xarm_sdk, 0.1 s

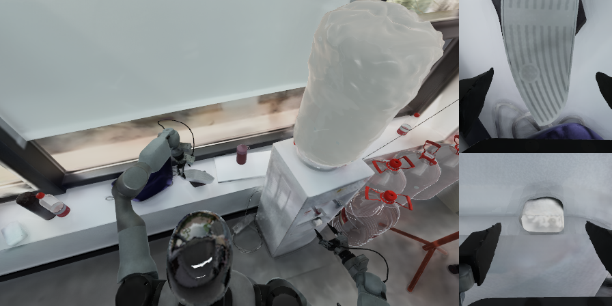R 350 -521 452, 89 37 -26, 38 -92 0, 76. L 651 224 464, -3 -15 -99, -99 13 1, 92. Camera -65 -62 1529, 64 3 -77, 4 -100 0
right.set_servo_cartesian([350.4, -521.2, 451.8, 179.5, -74.9, 22.9])
right.set_gripper_position(701)
left.set_servo_cartesian([651.5, 223.9, 464.1, 179.4, -8.6, -97.5])
left.set_gripper_position(850)

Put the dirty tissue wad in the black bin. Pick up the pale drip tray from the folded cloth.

right.set_servo_cartesian([359.1, -516.8, 449.5, 179.6, -74.9, 22.9])
right.set_gripper_position(696)
left.set_servo_cartesian([653.9, 223.0, 453.2, 179.7, -8.2, -97.7])
